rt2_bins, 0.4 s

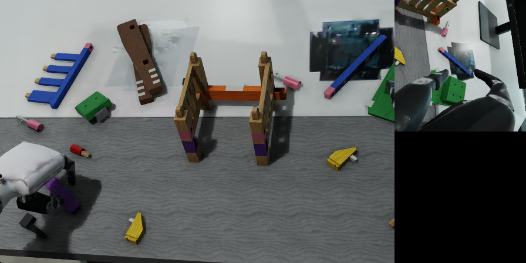R 484 -252 183, 69 47 -55, 68 -14 72, 35, tips 3 86 173, 5 144 186, -7 91 119, -28 92 121, -46 95 119. L 363 230 42, 9 -13 -99, 95 -29 13, 24, tips 14 105 164, 16 154 170, 22 103 108, 41 105 108, 58 110 105. Camera -27 -184 720, 58 25 -77, 16 -97 -19

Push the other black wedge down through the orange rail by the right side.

0 128 128 128 128 128 128 148 128 128 128 128 128 128 128 128 128 128 128 128 128 128 128 105 144 124 143 135 123 194 128 128 128 128 128 128 128 128 128 128 128 128 128 128 128
